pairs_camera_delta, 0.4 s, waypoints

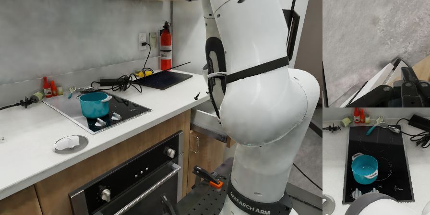R 341 91 971, 46 74 49, -89 40 23, 0. Camera 587, 0 -92 -39

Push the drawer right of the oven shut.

position x=-43 y=-16 z=+50 rotation rx=-2.4 ry=-24.7 rz=-0.8 grip=-1
